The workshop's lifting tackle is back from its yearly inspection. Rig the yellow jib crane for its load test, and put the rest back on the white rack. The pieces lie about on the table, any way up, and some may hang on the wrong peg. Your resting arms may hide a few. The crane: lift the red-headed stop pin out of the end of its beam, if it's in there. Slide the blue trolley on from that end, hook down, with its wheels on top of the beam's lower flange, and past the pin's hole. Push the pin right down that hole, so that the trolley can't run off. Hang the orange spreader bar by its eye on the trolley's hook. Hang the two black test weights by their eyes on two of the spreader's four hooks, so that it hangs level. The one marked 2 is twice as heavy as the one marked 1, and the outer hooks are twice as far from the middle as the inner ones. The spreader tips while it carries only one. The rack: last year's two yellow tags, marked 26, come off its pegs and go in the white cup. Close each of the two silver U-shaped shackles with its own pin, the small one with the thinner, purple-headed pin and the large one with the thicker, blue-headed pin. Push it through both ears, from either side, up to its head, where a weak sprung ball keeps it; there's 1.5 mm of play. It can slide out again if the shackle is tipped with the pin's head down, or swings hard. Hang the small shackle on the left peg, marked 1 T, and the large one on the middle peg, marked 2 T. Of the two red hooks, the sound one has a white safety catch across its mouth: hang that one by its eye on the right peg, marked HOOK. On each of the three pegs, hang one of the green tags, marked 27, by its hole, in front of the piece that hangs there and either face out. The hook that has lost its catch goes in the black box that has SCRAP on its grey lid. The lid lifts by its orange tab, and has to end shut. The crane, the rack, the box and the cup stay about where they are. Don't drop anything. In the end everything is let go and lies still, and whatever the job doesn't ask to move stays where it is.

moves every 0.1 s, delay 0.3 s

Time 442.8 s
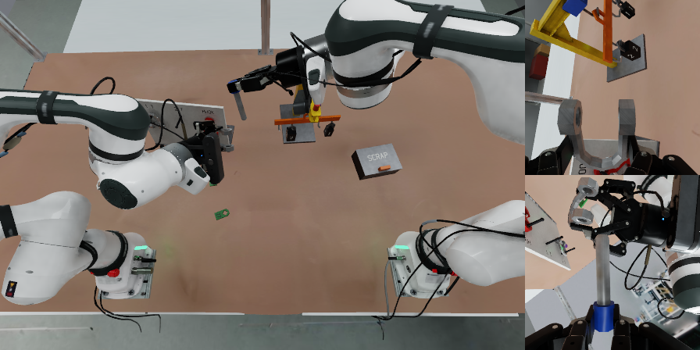C569 R482612350405532500481443420022e625565271 L472659340539563567504572431060e337576281

R475520540494508508490 L501484509504499497490
R481523529495506505490 L501484509504499497490
R486525518497505502490 L501484509504499497490
R490526510497503500490 L501486508504499497490
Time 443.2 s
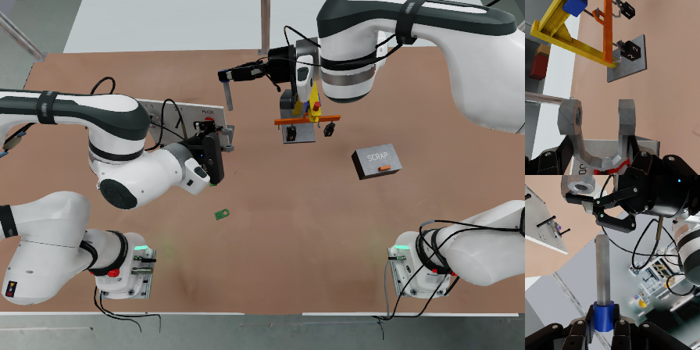C569 R476613357402520504483436425022e621567277 L472659340539563567504572431060e337576281

R492525503498503499490 L499490506503500498490
R494526501498502498490 L498495503
R496528500498502497490 L498497502
R497529501497502497490 L499498501
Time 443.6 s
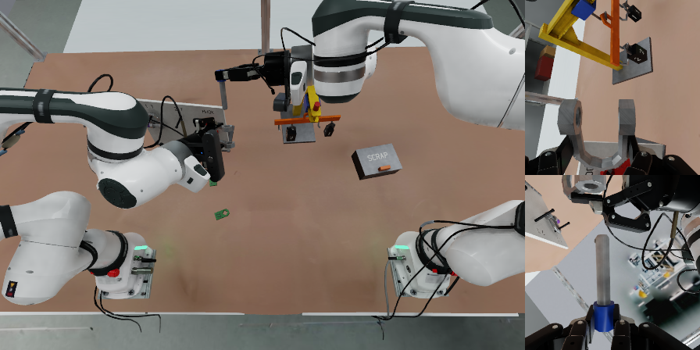C569 R474616359402517506484435426022e619568280 L473655342540560569506573433060e337576280

R498525503497502497490 L499498500e499499496
R498524503497502497490 L499498500
R498524503498502497490 L499498500
R498522503498503497490
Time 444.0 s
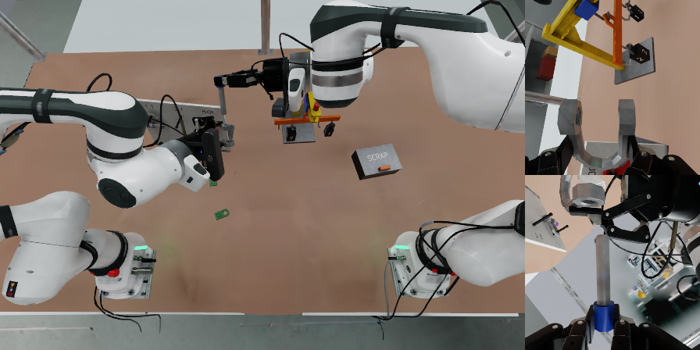C569 R474618357402517506485435425022e619568280 L473655342540560569506574433060e337576280

R499522503498503497490
R499522504498503497490
R499521505498502497490
R500520505497502497490
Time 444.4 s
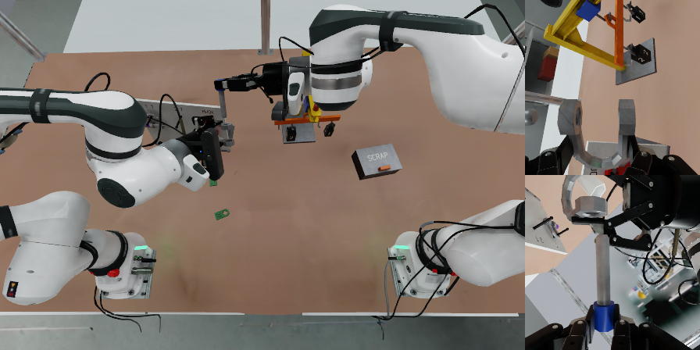C569 R474620355402517506484435425022e619568280 L473654342540559570507574433060e336576279

R499519506497502497490
R499518506497502497490 L499502499
R499517506497502497490 L499502499
R499517506497502498490
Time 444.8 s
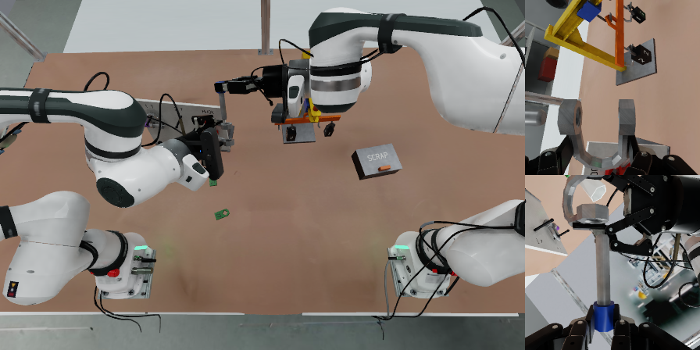C569 R474621355402517506484435425022e619568280 L473654342541559570507574433060e336576279

R499517506497502498490
R499517506498502497490
R499517506498502497490
R499517506498502497490
R499517506498502497490
R499517506498502497490
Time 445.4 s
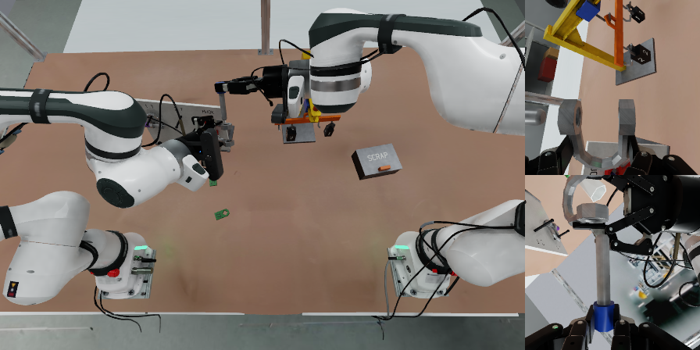C569 R474621355402517506484435426022e618568280 L472655342541559570506574433060e336576279

R499517506498502497490
R499515506498502498490
R498511506
R498507506
R498504505
R498502505
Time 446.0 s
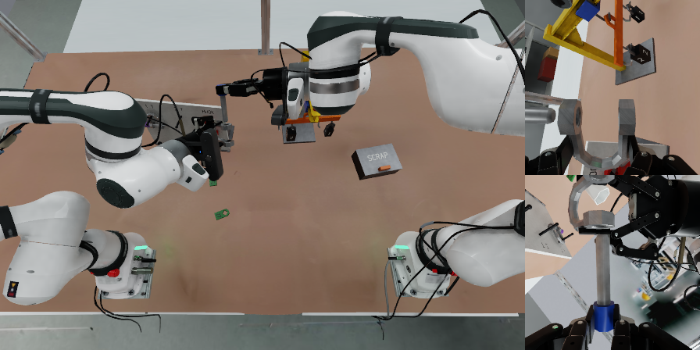C569 R474625355402519507482435426022e618568280 L472655342541559570507574433060e336576279

R498501505
R498501505
R498501505
R498501505
R498501505
R498501504
R497500503
R497500503
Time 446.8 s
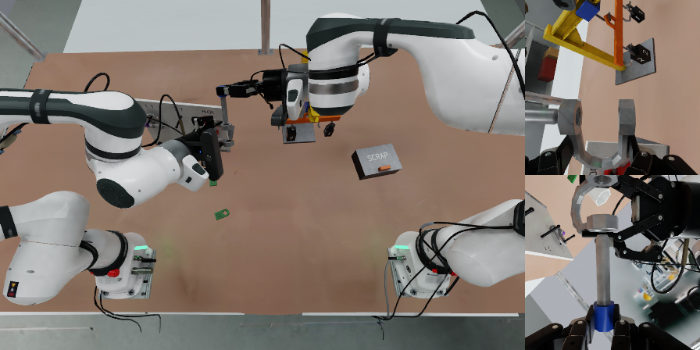C569 R474626355402519508482434427022e618569281 L472655342541559570507574433060e336576279

R497499503
R497498503
R497498503
R495499502500500500490
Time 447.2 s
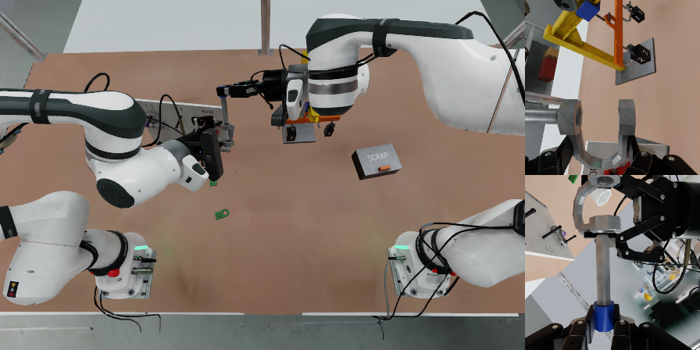C569 R474626355402519508481434427022e617569281 L472655342541559570507574433060e336576279

R494499502500499499490
R492500501
R491500501499499498490
R491500501
R492500501
R493500501
R494500501
R495500502
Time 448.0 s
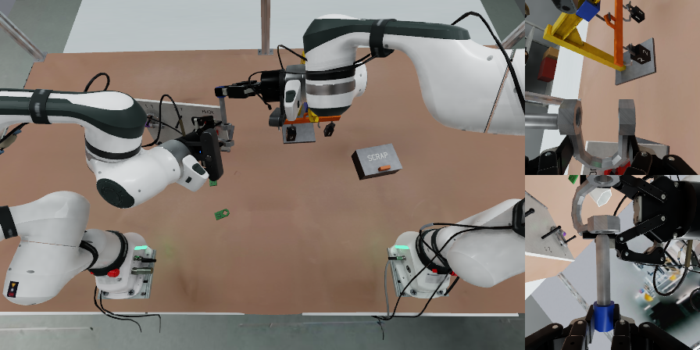C569 R472626355402520508481434427022e617569282 L472655342541559570507574433060e336576279

R496500502
R496499501
R496499501
R496499501
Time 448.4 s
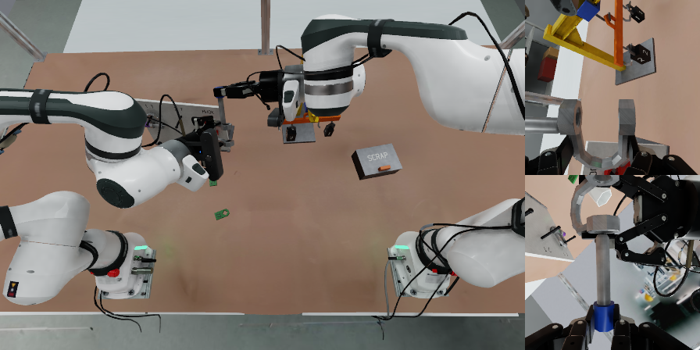C569 R472626355402520508481434427022e616569282 L472655342541559570507574433060e336576279

R496499501
R497500501
R497499501
R498500501
R498500500
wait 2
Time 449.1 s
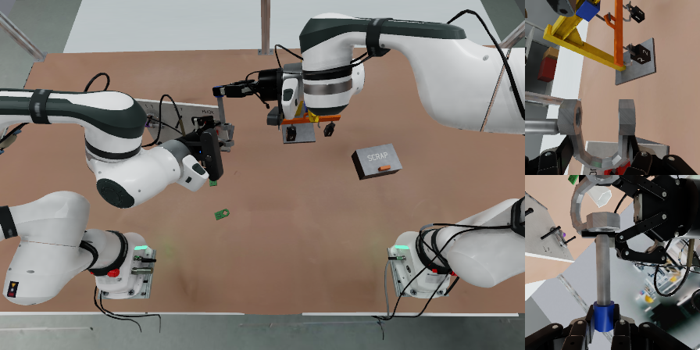C569 R471626356402521507481434427022e616570282 L472655342541559570507574433060e336576279

R501500499
R503499500499499501490
R504499500
R505498500
R506498500
R506498500
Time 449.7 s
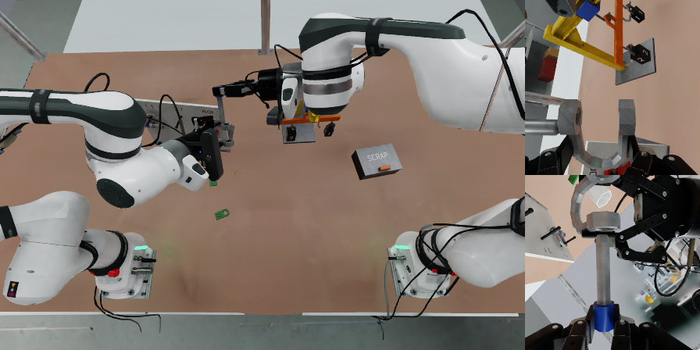C569 R471626356402521507481434427022e616570283 L472655342541559570507574433060e336576279

R506498500
R506498500
R506498500
R506498500
R505499498
R504500497
R503500495
R503500495
R503500495
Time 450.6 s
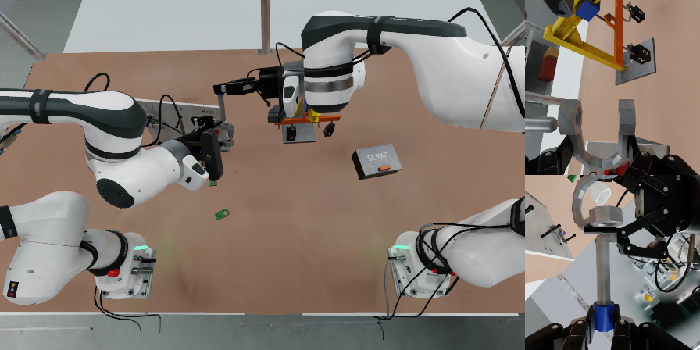C569 R472626357402520507481433428022e616570283 L472655342541559570507574433060e336576279

R503501495
R503501495
R503500495
R503500496
R503500496
R501500496
R500501495
R498501495501499499490
R496502494501499498490
R495502494
R494502495
R495501497500500498490
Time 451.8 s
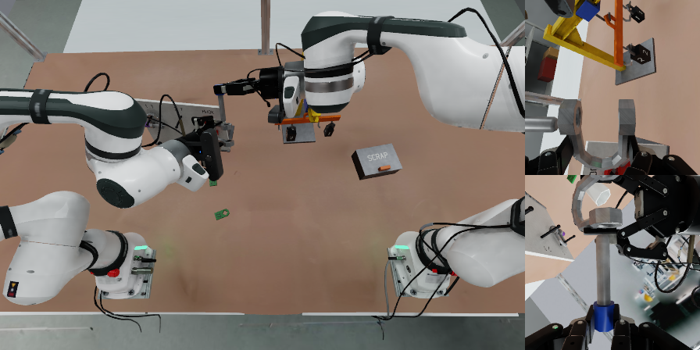C569 R472626357402520506482434427022e616570283 L472655342541559570507574433060e336576279

R495502498
R495501499
R495501500
R496501500
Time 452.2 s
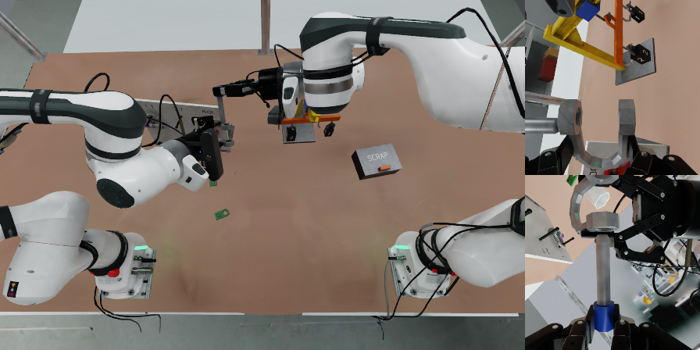C569 R471626355402521505482434427022e616570283 L472655342541559570507574433060e336576279

R496501500
R496501500
R496501500
R496501500
R496501500
R496500501
R496500501
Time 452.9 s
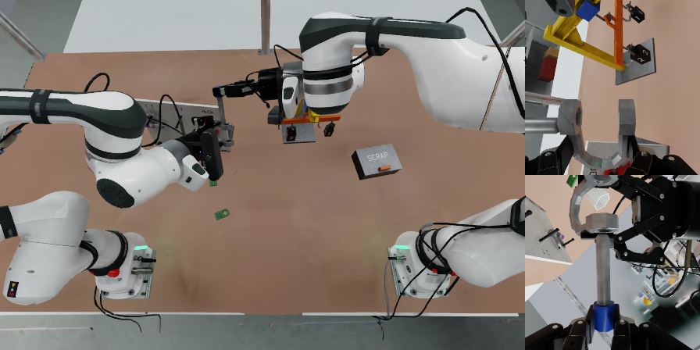C569 R471627355402521505482434427022e616570283 L472655342541559570507574433060e336576279

R497500502
R497501502
R498501502
R498501502
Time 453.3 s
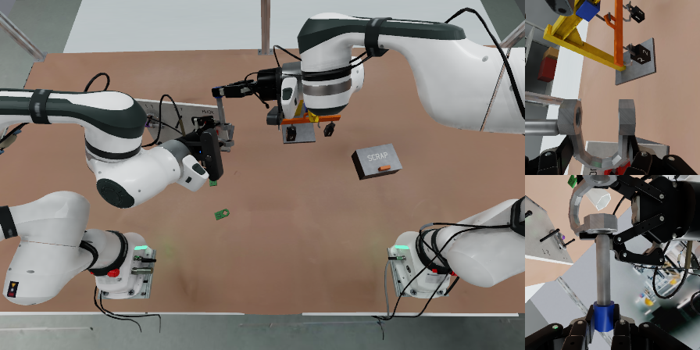C569 R471626355403522506481434427022e616570283 L472655342541559570507574433060e336576279

R498501502
R498501502
R498501502
R498501501
R498501501
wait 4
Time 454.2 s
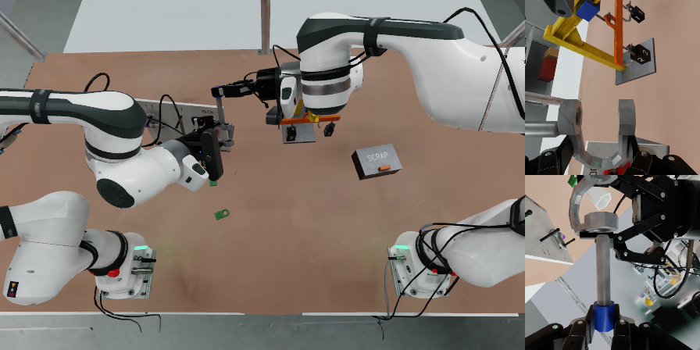C569 R471626355403522506481434427022e616570283 L472655342541559570507574433060e336576279

R502500500
R504499500501501501490
R506498500
R508497500501502502490
R509497500501502503490
R510496500501502503490
R511497499502502503490
R511497499502501503490
R511497499502501502490
R511497498
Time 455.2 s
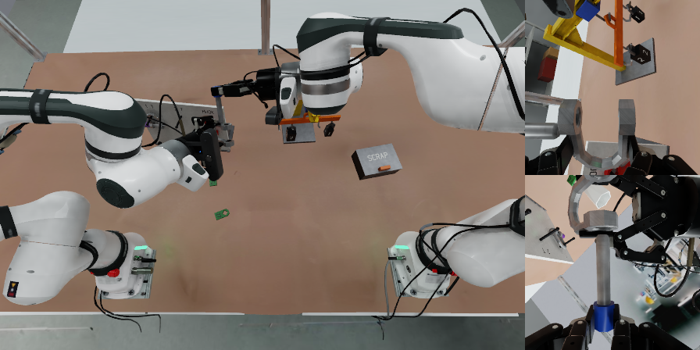C569 R470626356402521507481433428022e616570283 L472655342541559570507574433060e336576279

R511497498
R511497498
R511497498
R511497498
R511497497
R509497497
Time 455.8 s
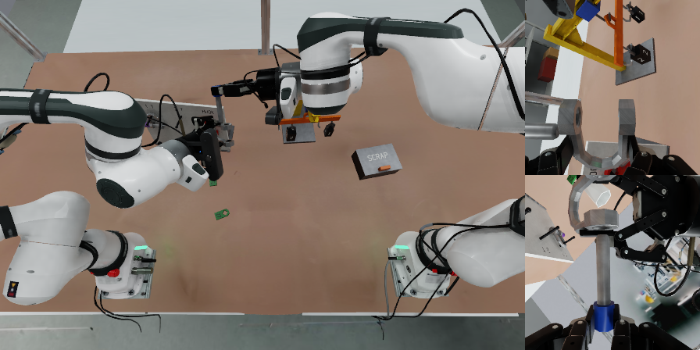C569 R471626356402521507481434428022e616570283 L472655342541559570507574433060e336576279

R506497497
R503497497
R502498498
R501499498
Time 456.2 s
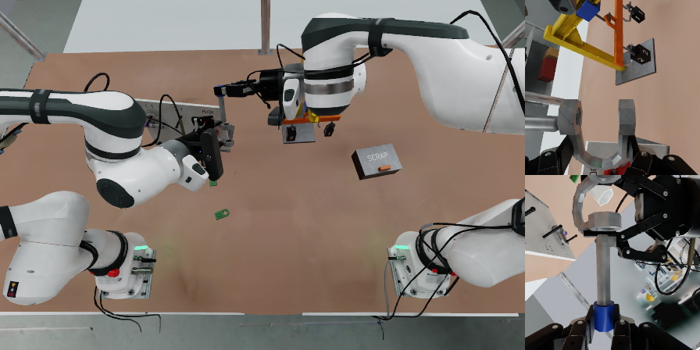C569 R473626356402520509480435427022e617569282 L472655342541559570507574433060e336576279

R501499499
R501498499
R501498499
R501498499
R501498499
R501498499
R501498499
R501498499
hold
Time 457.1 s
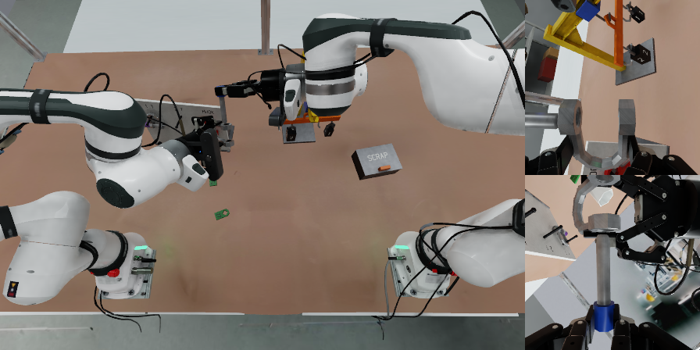C569 R473626355402520508480435427022e617569281 L472655342541559570507574433060e336576279

hold
hold
hold
hold
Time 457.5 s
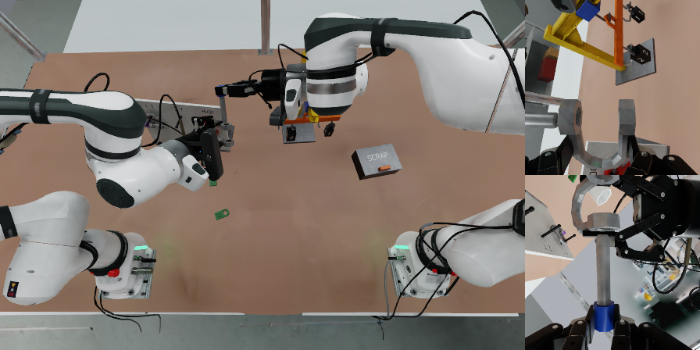C569 R473626356402519508481434427022e617569281 L472655342541559570507574433060e336576279

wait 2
R499501499
hold
R499502498
R499503497
R499503496
R499503496
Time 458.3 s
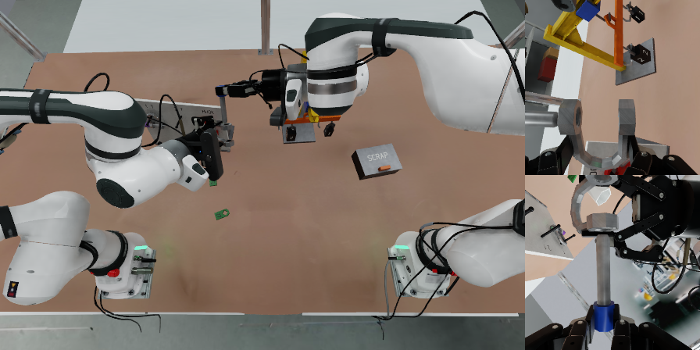C569 R473625355402519508481434427022e617569281 L472655342541559570507574433060e336576279

R499503496
R499502496
R499502497
R499501497
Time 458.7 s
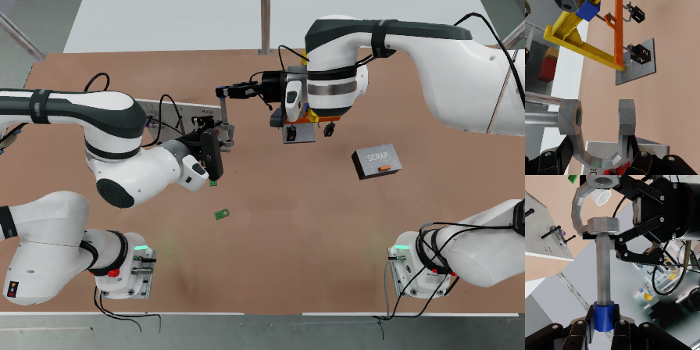C569 R473626355402519508481434427022e617569281 L472655342541559570507574433060e336576279

R499501497
R499500497
R499500497
R499500497
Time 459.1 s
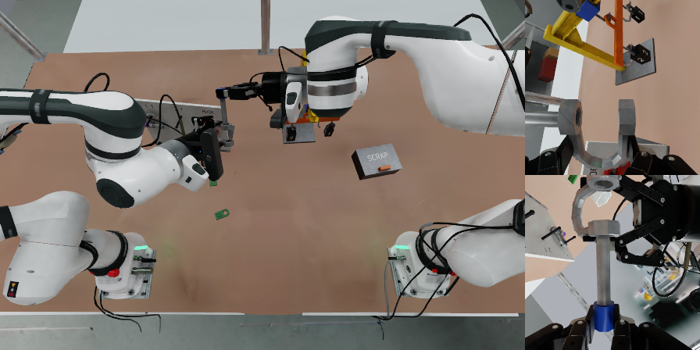C569 R473627354402519508481434427022e617569281 L472655342541559570507574433060e336576279

R499500498
R499500498
R499500498
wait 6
R499500501
R499498503
R499497504
R499496505
R499496505
R499496506
R499496506
R499497506
R499497506
R499497506
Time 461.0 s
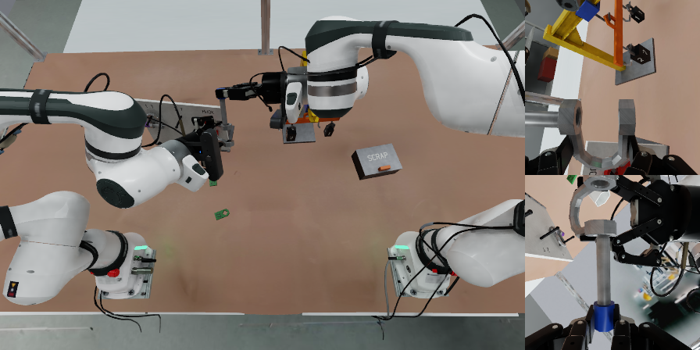C569 R473626354402519508482435427022e618569281 L472655342541559570507574433060e336576279

R499497506
R499497506
R499498506
R498498505
R498500503
R498501502
R498501502
R498501502
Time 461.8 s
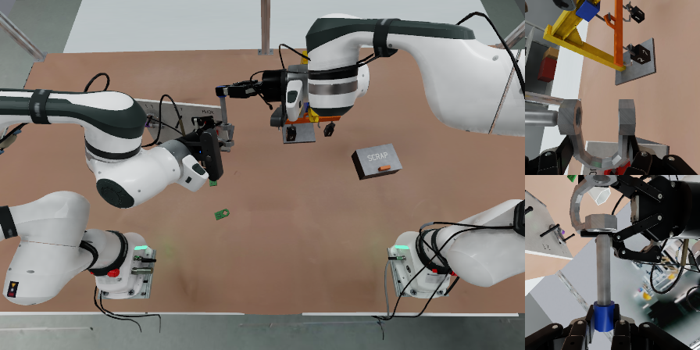C569 R474625355402519508482435426022e618569281 L472655342541559570507574433060e336576279

R498501502
R498501502
R498502502
R498502502
R498502502
R498502502
R497503502
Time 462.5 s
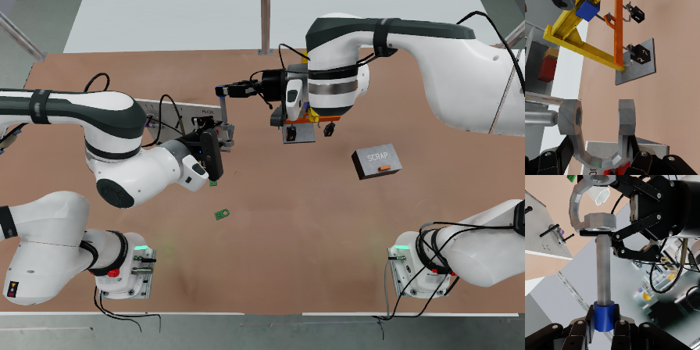C569 R474625355402519508482435427022e618569281 L472655342541559570507574433060e336576279

R495503502
R493504502500500498490
R492505502499499498490
R491505502
R491506501
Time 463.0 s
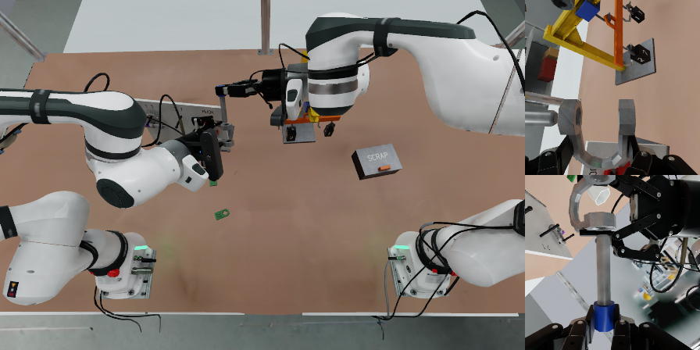C569 R474625355402519508481435427022e618569281 L472655342541559570507574433060e336576279

R492506501
R492506500
R493505500
R494504500
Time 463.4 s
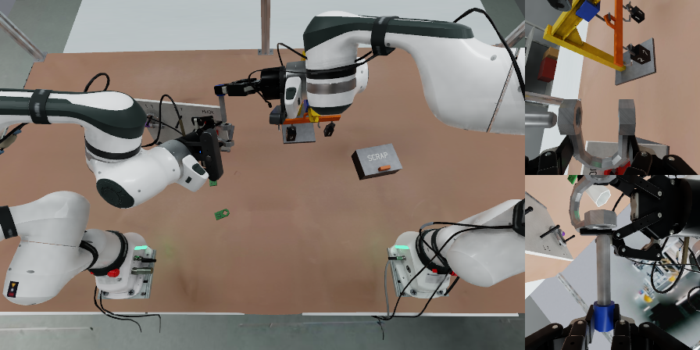C569 R473625355402520507481434427022e617569281 L472655342541559570507574433060e336576279

R494504500
R495504500
R495504500
R496504500
R496503500
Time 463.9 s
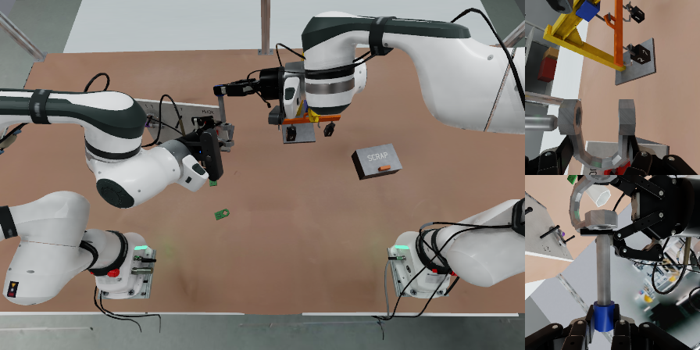C569 R472625355402520507481434427022e617569282 L472655342541559570507574433060e336576279

R496503499
R496503499
R496503499
R496503500
R496503500
R497502500
R497502500
R497502499
R498502499
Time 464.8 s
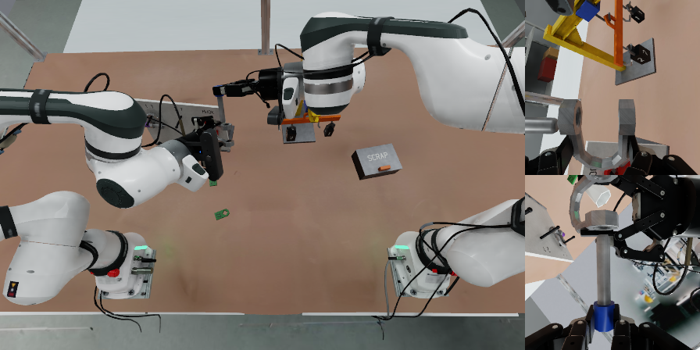C569 R472626356402520507481434427022e616569282 L472655342541559570507574433060e336576279

R498502499
R498502499
R498502499
R498502499
R498502499
R498501500
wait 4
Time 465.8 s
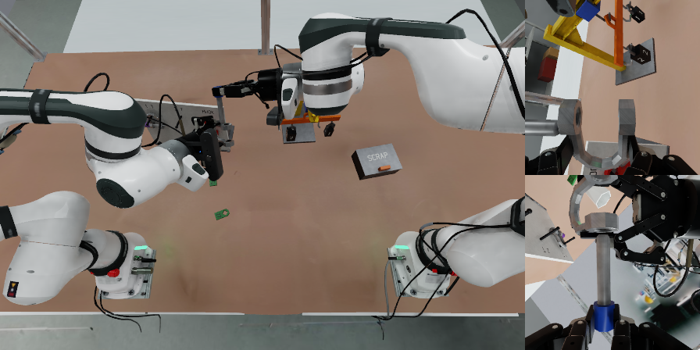C569 R471626355402521507481434427022e616570283 L472655342541559570507574433060e336576279

hold
R502500501
R504499501
R505499501500500501490
R506499502
R507499502
R507498501
R507498501
R506498500
R506498500
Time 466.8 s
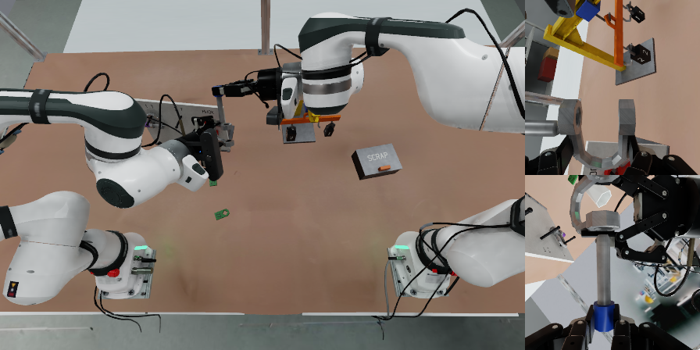C569 R471626356402521507481434427022e616570283 L472655342541559570507574433060e336576279

R506498500
R506498500
R506498500
R506498499
R505498498
R505498497
R504499496
R504499496
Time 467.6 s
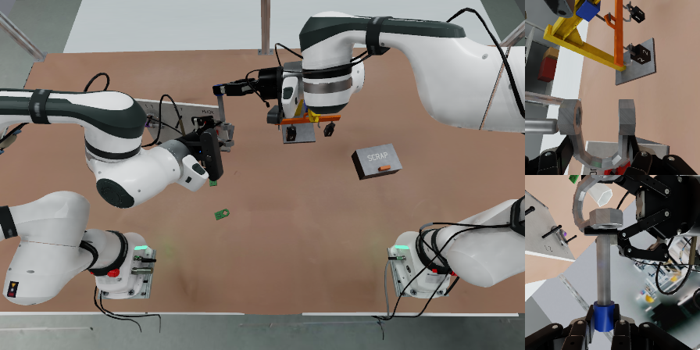C569 R472626357402521507481434427022e616570283 L472655342541559570507574433060e336576279

R504499496
R504499496
R504498496
R505498496
R505498497
R504498497
R504498497
R503498497
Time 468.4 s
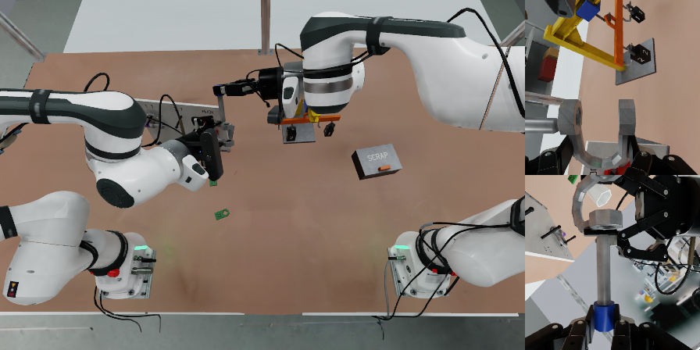C569 R472626356402520507481434427022e616570283 L472655342541559570507574433060e336576279

R503498497
R503498497
R503498497
R503498497
R503498498
R503498499
R502498500
hold
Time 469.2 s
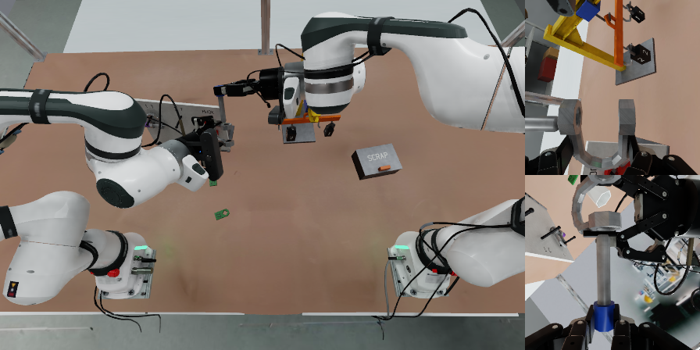C569 R472626356402520506482434427022e617569282 L472655342541559570507574433060e336576279

hold
hold
hold
R499500500
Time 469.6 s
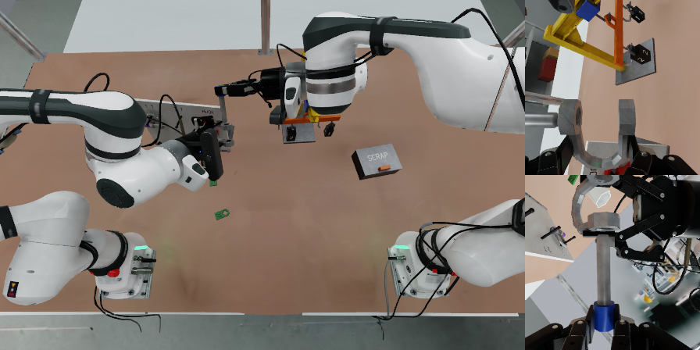C569 R473626356402520506482434427022e617569282 L472655342541559570507574433060e336576279

R498500499501501501490
R497501499
R497502498
R497503497
R497503496
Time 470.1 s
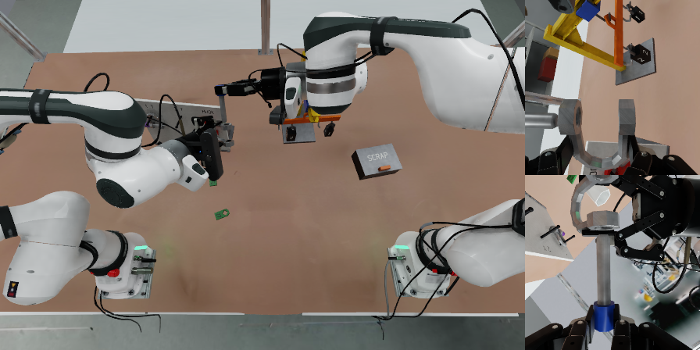C569 R473625356402519507482434427022e617569282 L472655342541559570507574433060e336576279

R497504495
R497504495
R497504496
R498504496
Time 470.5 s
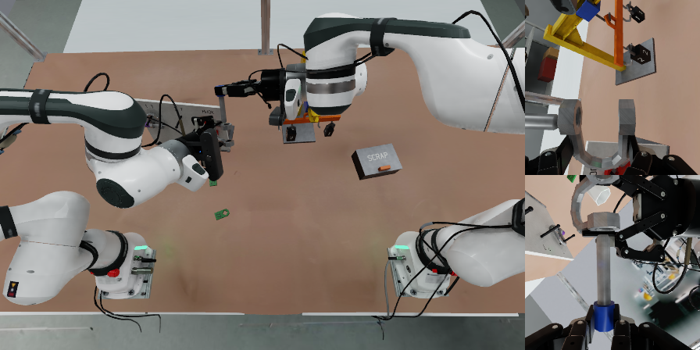C569 R473626356402519507482434427022e617569282 L472655342541559570507574433060e336576279

R498503497
R498503497
R497502497
R497502497
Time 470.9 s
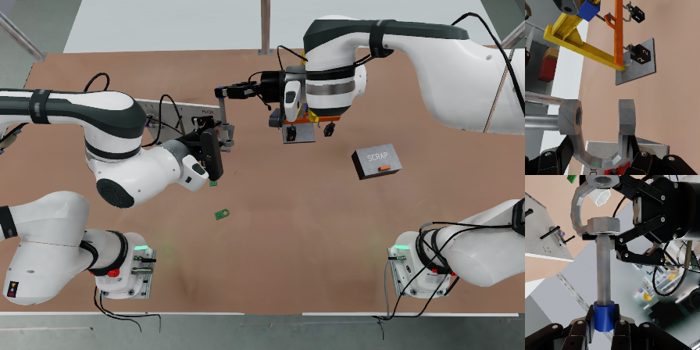C569 R473627355402519508482434427022e617569282 L472655342541559570507574433060e336576279

R497502497
R497502497
R497502497
R498502497
R498502497
R498502497
R498502497
